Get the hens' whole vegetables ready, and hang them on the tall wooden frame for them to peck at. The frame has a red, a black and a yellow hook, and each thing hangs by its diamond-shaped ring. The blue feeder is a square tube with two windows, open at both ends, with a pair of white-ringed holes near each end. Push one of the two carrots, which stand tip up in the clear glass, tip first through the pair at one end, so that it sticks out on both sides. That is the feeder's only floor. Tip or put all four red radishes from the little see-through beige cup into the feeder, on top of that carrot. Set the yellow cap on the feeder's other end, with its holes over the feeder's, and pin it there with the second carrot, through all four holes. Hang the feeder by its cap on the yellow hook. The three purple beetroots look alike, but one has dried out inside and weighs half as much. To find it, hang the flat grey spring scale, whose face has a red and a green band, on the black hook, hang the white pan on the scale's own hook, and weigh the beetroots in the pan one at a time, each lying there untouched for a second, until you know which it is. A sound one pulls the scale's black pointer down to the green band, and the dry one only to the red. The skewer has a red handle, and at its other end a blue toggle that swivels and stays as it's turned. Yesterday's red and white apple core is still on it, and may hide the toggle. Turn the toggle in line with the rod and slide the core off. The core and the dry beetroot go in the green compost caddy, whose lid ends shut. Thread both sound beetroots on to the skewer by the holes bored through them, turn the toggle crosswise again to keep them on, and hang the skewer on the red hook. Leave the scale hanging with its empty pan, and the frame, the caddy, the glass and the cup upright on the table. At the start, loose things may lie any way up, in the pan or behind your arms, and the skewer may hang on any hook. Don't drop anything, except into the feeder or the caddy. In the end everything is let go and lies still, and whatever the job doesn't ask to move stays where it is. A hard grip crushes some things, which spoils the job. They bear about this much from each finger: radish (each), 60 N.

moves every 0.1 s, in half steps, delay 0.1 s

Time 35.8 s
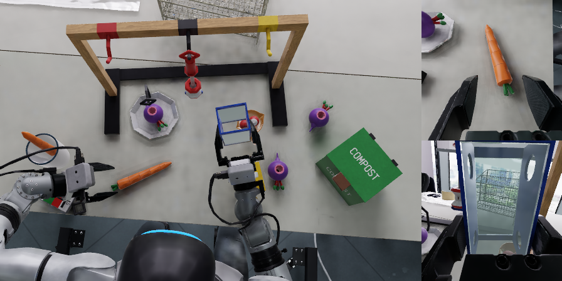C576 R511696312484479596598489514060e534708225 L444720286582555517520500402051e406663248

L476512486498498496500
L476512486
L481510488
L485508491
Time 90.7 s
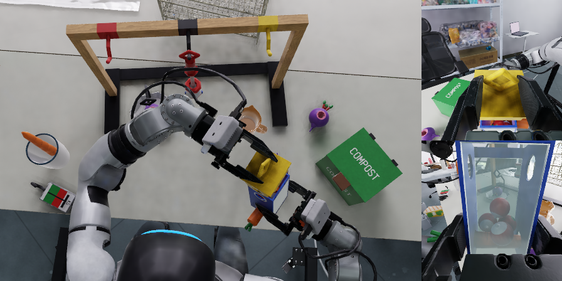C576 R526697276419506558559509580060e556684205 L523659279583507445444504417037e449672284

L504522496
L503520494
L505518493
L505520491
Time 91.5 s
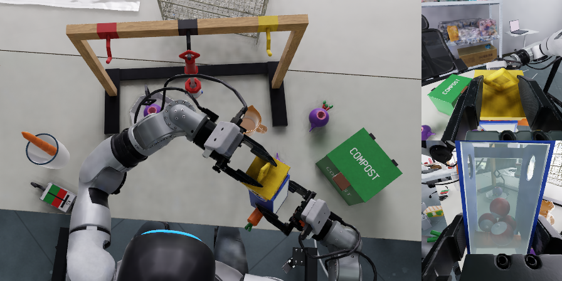C576 R526697276419506558559509580060e556684205 L524663278583507444444504417037e449675283

L508514501
L509512505
L509512505
L508512503498500504490
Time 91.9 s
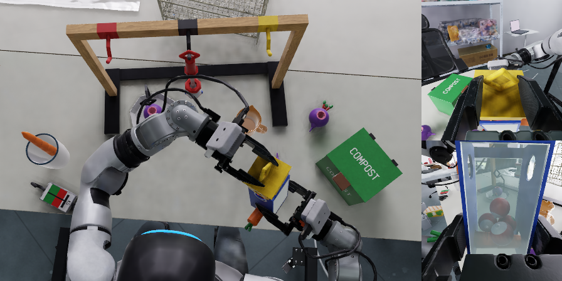C576 R526698276419506559559509580060e556684205 L525665279583507444444504417037e450676283

L508514503497500506490
L508516501497502506490
L508520501495502507490
L508522499493502509490
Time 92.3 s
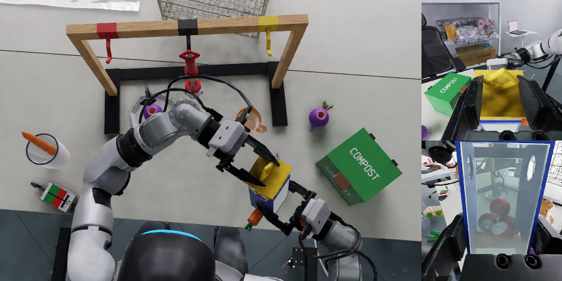C576 R526698276419506559559509580060e556684205 L525666279582507443443501418037e451676283

L506516499495502507490
L506518499493502507490
L506520499493502509490
L506518499493500507490
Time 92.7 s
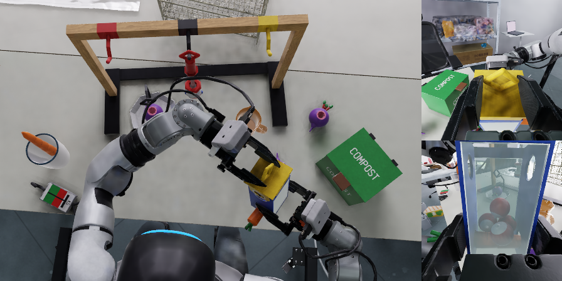C576 R526698276419506559559509580060e556684205 L526668279581507442442496419037e452676282

L506516497495500507490
L506514497494502505490
L504512498496502504490
L502508498
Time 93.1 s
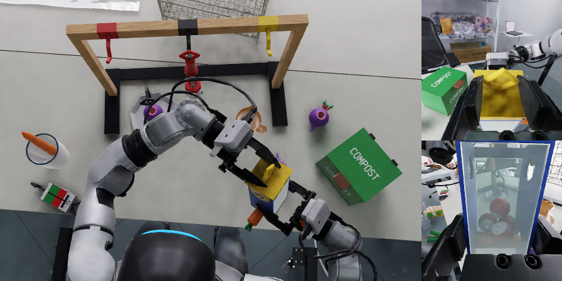C576 R526698276419506559559509580060e556684205 L526670279580508441442492419037e452677282

L502506498
L502506498
L502506498
L502504498
hold
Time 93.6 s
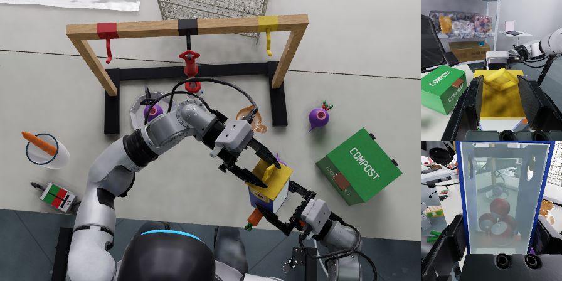C576 R526698276419506558559509580060e556684205 L527671279580508441441491420037e453677282

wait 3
L500502500
L500506500498500502490
L500508500
L502510500
L502512498496500502490
L502514498
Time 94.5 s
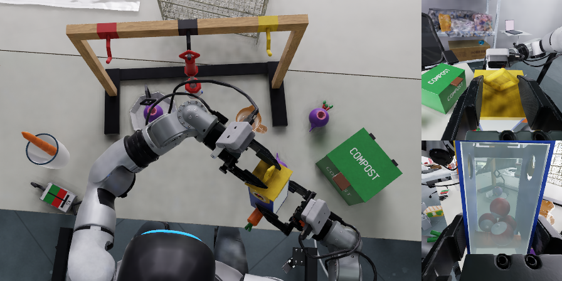C576 R526698276419506558559509580060e556684205 L527672279580509441441489420037e453677282

L502516498
L502512498
L500508498
L500504500
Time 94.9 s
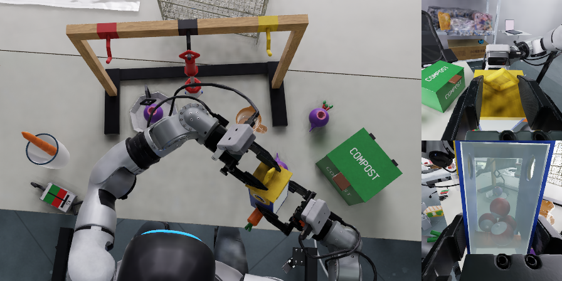C576 R526698276419506558559509580060e556684205 L527675278580509441442488420037e453678282

hold
hold
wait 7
L500502500500500500514
L500502500500500500508
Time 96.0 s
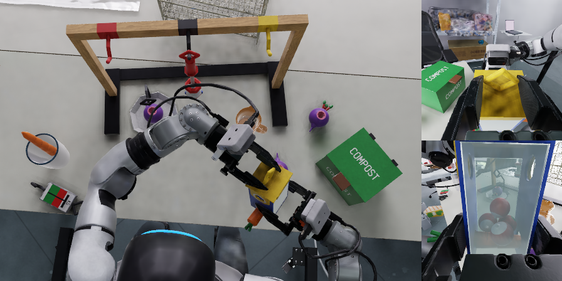C576 R526698276419506559559509580060e556684205 L527675278580508441442489420038e453679281

L500500500500500500505
hold
hold
hold
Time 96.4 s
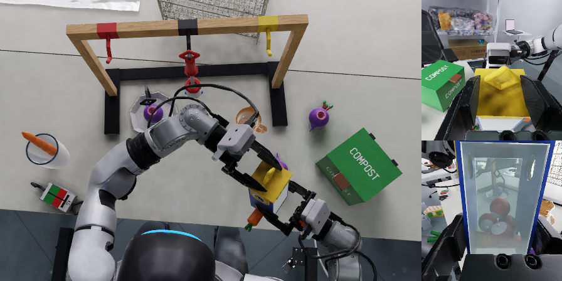C576 R526698276419506558559509580060e556684205 L527675278580509441442488420044e453679281

hold
L498496500500500498512
L496496502500500498512
L487494509500500500507
L478490516
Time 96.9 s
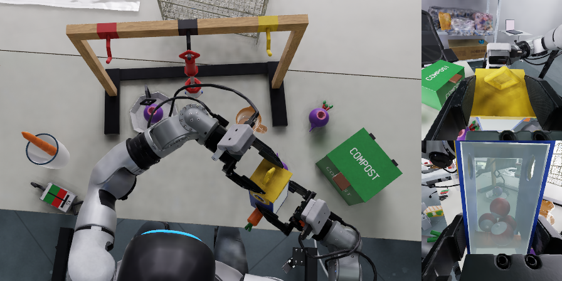C576 R526698276419506558559509580060e556684205 L527675279580509441442488420055e452679281

L464486522500496500500
L454482525500494498500
L442480518498490496500
L435482511496486496500
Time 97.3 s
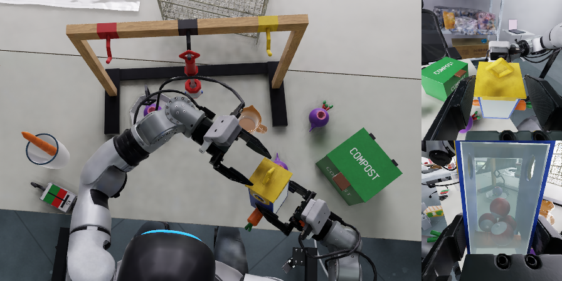C576 R526698276419506558559509580060e556684205 L521674283582509444445488417056e447678281

L428484503496478498495
L423484498498472498495
L445486492498480498500
L445486492500480496500
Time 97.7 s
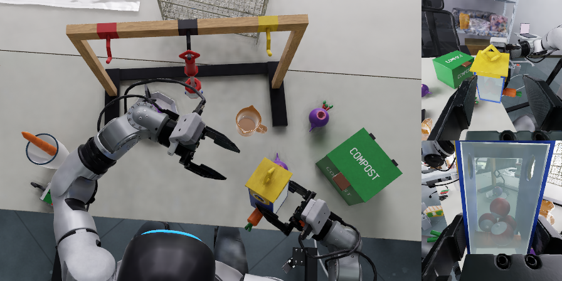C576 R526698276419506558559509580060e556684205 L507673285590508456458486410052e433679277

L437488496498474496500
L434492499498474498500
L435490495500474496500
L430492499502470496500
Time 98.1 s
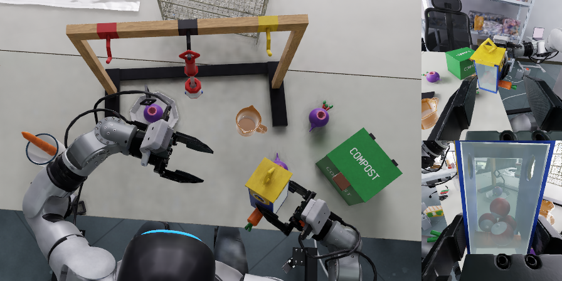C576 R526698276419506558559509580060e556684205 L496673284595508471472484405052e421680268

L436492501502472498500
L436490501504472498494
L430494503504468496494e459492418
L438496504504472498500e470496427
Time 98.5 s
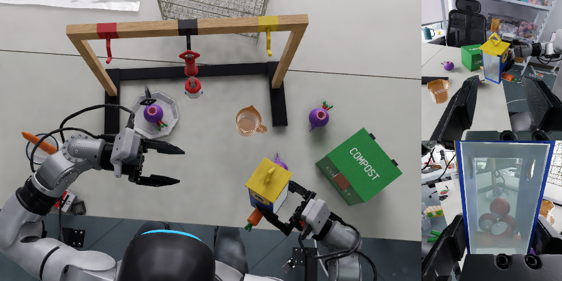C576 R526698276419506558559509580060e556684205 L484674284599508489491482402048e411678255

L436494507510470497500
L428500507510468499500
L436504507506472501500
L437502509510470503495
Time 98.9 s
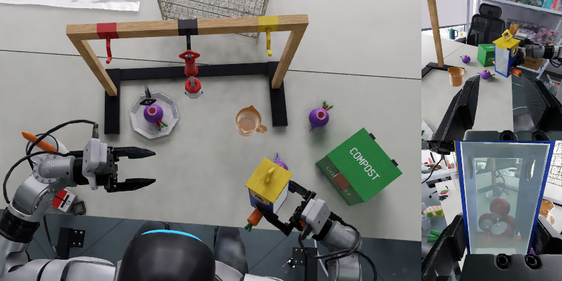C576 R526698276419506558559509580060e556684205 L473675285600506507508481402046e407678242

L431508509508466501495
L438512506506470501500
L437512509508472503500
L429520509506468503500
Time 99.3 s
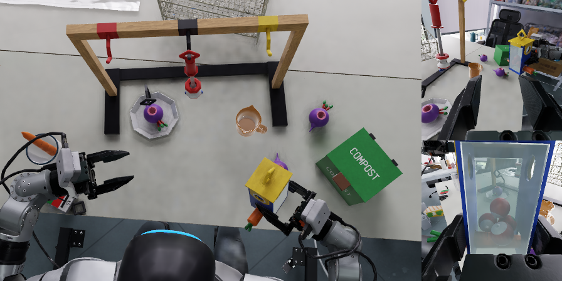C576 R526698276419506558559509580060e556684205 L461676286596505527528485405041e407679229

L437522511502470504500
L435524511504470504500
L429528509504468502500
L437528509502472502500
